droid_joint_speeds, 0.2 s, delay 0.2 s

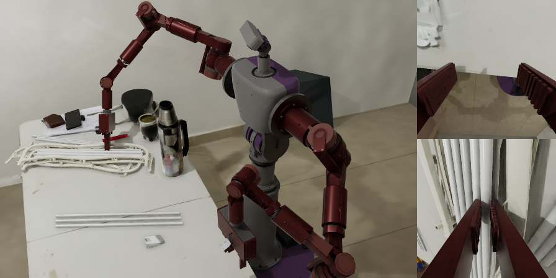R joints 23 35 -55 -80 144 38 16, 528 -493 47, 23 41 -88, -39 -79 -47, 9. L joints 32 45 -46 -118 -78 117 -61, 367 405 129, -7 -3 -100, 0 -100 3, 66. Base. Head -20 54. Camera 915 1259 1279, -38 -73 -56, -89 46 0

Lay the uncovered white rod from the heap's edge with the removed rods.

[0.01, 0.02, 0.02, 0.09, 0.03, 0.14, -0.01, 0.97, 0.00, 0.00, 0.00, 0.00, 0.00, 0.00, 0.00, 0.28, 0.000, 0.000, 0.00, 0.00, 0.00]
